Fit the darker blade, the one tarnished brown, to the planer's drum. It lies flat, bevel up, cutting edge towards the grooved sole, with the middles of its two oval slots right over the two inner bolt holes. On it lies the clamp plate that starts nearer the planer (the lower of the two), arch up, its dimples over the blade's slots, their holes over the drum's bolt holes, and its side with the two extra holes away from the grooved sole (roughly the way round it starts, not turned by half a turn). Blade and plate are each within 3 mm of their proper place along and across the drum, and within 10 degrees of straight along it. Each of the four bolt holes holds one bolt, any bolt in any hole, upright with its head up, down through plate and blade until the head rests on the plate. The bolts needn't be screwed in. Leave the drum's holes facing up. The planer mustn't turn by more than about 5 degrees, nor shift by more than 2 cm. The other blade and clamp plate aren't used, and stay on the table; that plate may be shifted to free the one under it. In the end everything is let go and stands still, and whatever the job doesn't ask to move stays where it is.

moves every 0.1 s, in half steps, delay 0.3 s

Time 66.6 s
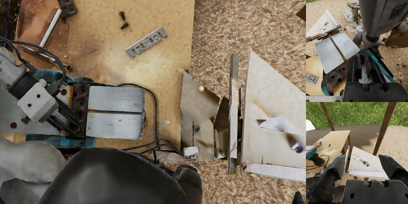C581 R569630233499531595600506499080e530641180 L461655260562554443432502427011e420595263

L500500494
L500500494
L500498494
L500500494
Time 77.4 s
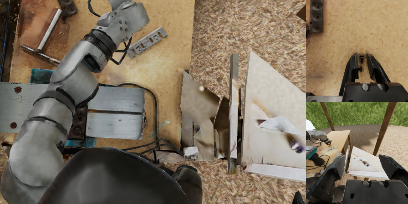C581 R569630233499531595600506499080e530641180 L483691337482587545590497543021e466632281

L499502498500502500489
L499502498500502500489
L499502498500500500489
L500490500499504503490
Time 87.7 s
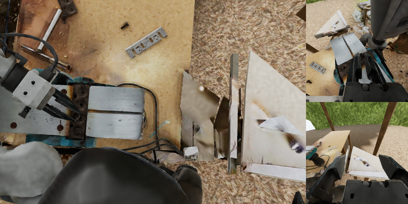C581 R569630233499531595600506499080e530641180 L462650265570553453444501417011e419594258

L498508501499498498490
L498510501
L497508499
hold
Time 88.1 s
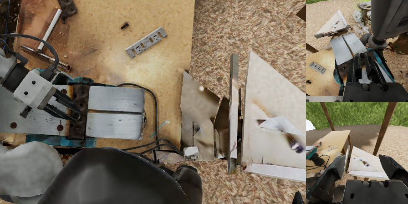C581 R569630233499531595600506499080e530641180 L462651265571553453444501417011e419594259

hold
hold
hold
L497504499
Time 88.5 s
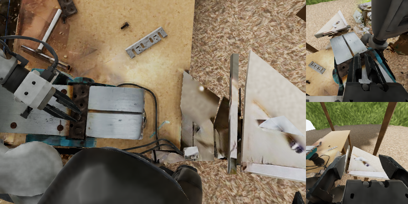C581 R569630233499531595600506499080e530641180 L462652265571552453445501417011e419595260

L497506499
L497508499
L499506498
L499506498
L499506498
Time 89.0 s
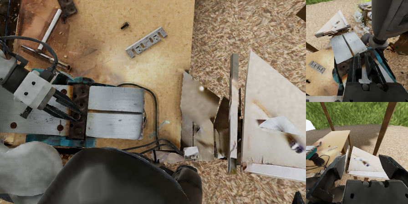C581 R569630233499531595600506499080e530641180 L462652265572552453445501416011e419595260

L499506498
L499506498
L499506498
L500506500
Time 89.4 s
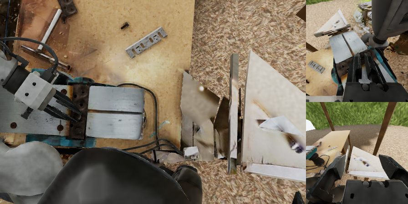C581 R569630233499531595600506499080e530641180 L462653265572552453445501416011e419595261

L500506500
L500506500
L499504498
L500504500
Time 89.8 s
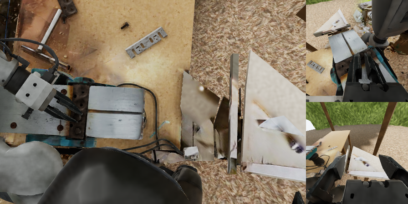C581 R569630233499531595600506499080e530641180 L462654265572552453445501417011e420596262

L500506500
L500508500
L500506500
L500506500
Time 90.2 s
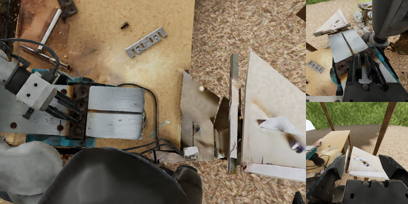C581 R569630233499531595600506499080e530641180 L462655265572552453445501417011e420596262

L500506500
L500506500
hold
hold
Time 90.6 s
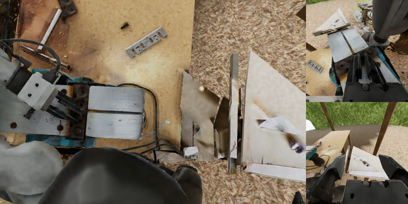C581 R569630233499531595600506499080e530641180 L462656266571552453445501417011e420597263

hold
hold
L499500498500500500514
L499500498500500500510
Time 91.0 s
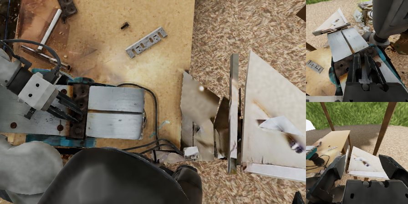C581 R569630233499531595600506499080e530641180 L462656266571552453445501417011e420597264

L500500500500500500508
hold
hold
hold
L494484502
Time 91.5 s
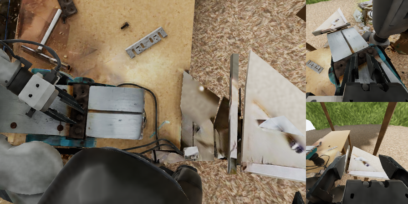C581 R569630233499531595600506499080e530641180 L462656265571552453445501417021e420597264

L490468506
L502468536501490502500
L516476558501484502500
L529486590500472506500
L536490611499464509500
L541502635497454514500
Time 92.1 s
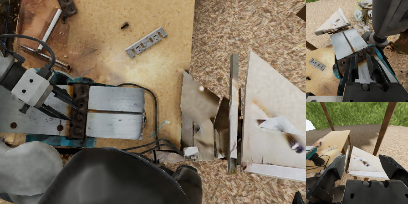C581 R569630233499531595600506499080e530641180 L460653268571554455446500416021e420595262

L544510646497446519500
L543530649496442526500
L539546646495442530500
L537566636495442535500
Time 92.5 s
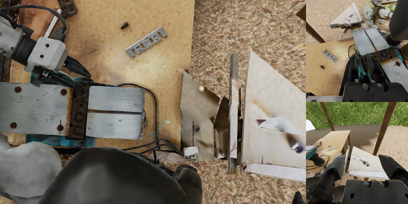C581 R569630233499531595600506499080e530641180 L466653285574559468464495407021e422597266

L532572630498440536500
L530574618499438539500
L528572610502438540500
L525560591503444538500
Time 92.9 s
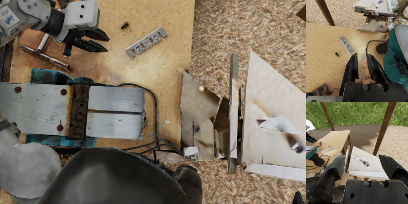C581 R569630233499531595600506499080e530641180 L474664306567573488496487401021e430601277

L520550578506448534500
L512538560507458527500
L511532547506466519500
L504526531505478511500
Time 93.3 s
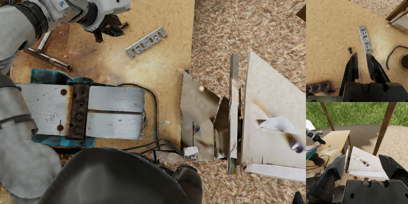C581 R569630233499531595600506499080e530641180 L480679320547588505529490405021e443608286

L503522523503488503500
L503506518506494498500
L510492518505498496500
L511482517505498496500
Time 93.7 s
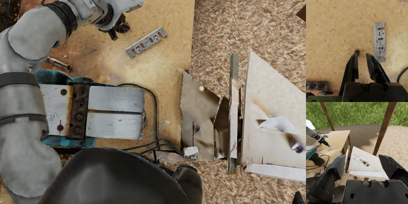C581 R569630233499531595600506499080e530641180 L481687324533594513545496411021e452613288

L509484516
L508484514
L510484513
L508486510
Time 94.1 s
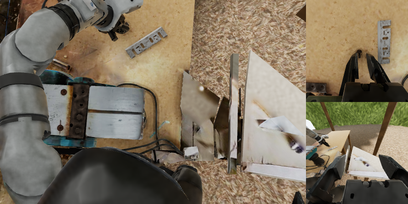C581 R569630233499531595600506499080e530641180 L481689325532594514547497412021e453615288

L505490507
L502494504
hold
hold
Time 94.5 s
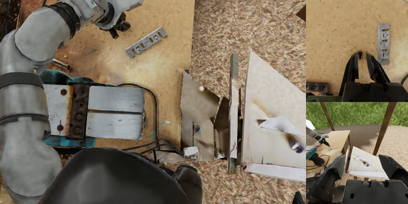C581 R569630233499531595600506499080e530641180 L482687326533593515547498412021e454614288

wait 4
L501506502500496500500
L502512506499492498500
L500518506499492498500
L498522501
L497518499
L500514500
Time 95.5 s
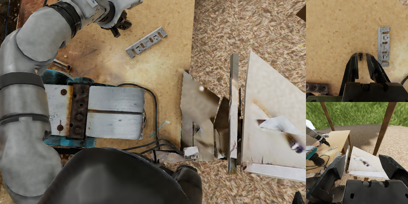C581 R569630233499531595600506499080e530641180 L482688327534593516549498413021e454615288

L500510500
L499506498
L499504498
L498506496
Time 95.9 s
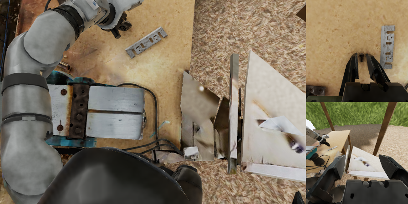C581 R569630233499531595600506499080e530641180 L482690327534593517551497414021e455617288

L497506497501500502479
L499504498501500502479
L499502498500500500489
L499502498498500501489
